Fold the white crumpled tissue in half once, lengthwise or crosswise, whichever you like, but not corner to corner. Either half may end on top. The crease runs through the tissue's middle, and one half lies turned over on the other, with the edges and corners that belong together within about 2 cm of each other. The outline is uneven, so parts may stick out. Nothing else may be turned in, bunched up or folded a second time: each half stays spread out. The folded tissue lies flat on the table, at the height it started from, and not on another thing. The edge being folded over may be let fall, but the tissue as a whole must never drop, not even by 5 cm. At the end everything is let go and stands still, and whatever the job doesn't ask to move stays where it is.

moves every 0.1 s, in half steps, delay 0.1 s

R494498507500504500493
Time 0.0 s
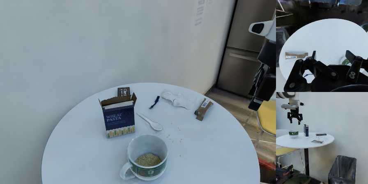C534 R578577345485599495451488414084e681494274

R490496516500508500493
R478490536498516498487
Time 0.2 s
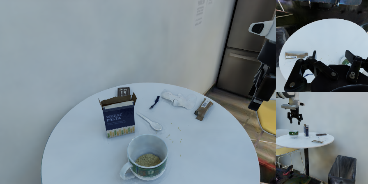C534 R578577345485599495451488414082e681494274

R465484558498524498493
R448482587498536498487
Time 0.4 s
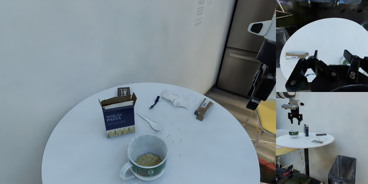C534 R577576347485599495448488416072e680493274

R434482606497544495494
R421490628495552493488
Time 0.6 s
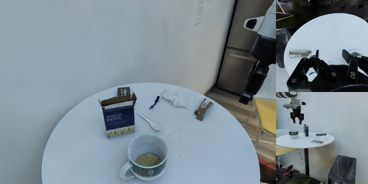C534 R574575352485599496441488420065e675492277

R409498644495556493494
R399512662493562492486
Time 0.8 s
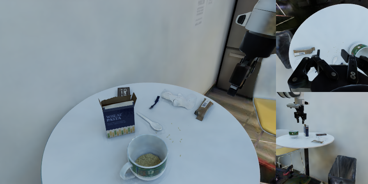C534 R570574360485599498431488428060e668489281

R392522675493568492491
R390540685494572490486
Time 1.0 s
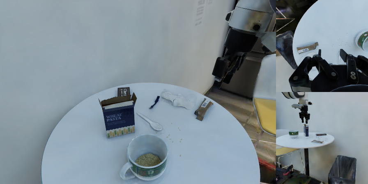C534 R564574371486599499421489440052e658488288

R389552689494572490493
R392568685494572490486
